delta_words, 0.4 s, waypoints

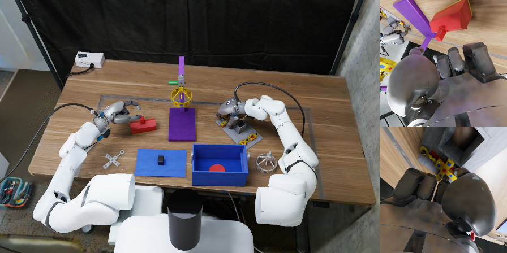R 179 1280 957, -12 99 -7, 54 0 -84, 12, tips 13 -148 235, 17 -172 238, 17 -136 140, 37 -141 133, 51 -143 120. L -213 1158 919, 83 53 16, -22 5 97, 34, tips -38 142 238, -36 184 239, -8 145 143, 13 145 141, 30 153 122. Camera 1292, 1 81 59, 100 -1 0

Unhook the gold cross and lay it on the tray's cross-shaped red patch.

R down 1 near 1 tipaway 0 open 10t499504502i499497501 L right 32 up 54 away 1 tipnear 2 cw 1 tipright 11 open 1t500500500i500500500r500500500
